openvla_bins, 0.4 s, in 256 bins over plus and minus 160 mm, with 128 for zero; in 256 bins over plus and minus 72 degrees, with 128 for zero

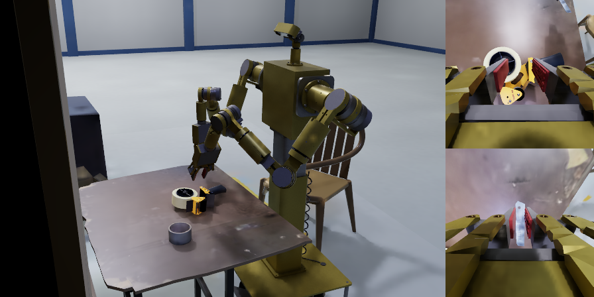R -99 68 2154, 1 94 34, 70 -25 66, 15. L -102 115 1820, -25 60 76, 89 -16 42, 39. Camera 882, 0 -94 -34

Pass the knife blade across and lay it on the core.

125 118 114 128 143 135 26 134 94 211 139 131 135 105
